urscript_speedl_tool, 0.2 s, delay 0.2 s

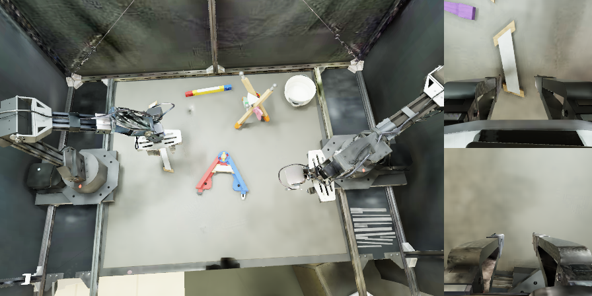R 265 896 204, -17 99 -3, -14 0 99, 33. L -212 956 333, 4 100 1, 98 -4 18, 38. Camera 1022, -1 94 34, 100 1 0

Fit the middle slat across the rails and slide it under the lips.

speedl(in_tool([0.000, 0.000, 0.000, 0.00, 0.00, 0.00]), a=5) # right
rq_move(122) # right
speedl(in_tool([0.000, -0.004, 0.004, 0.02, 0.00, -0.22]), a=5) # left
rq_move(105) # left
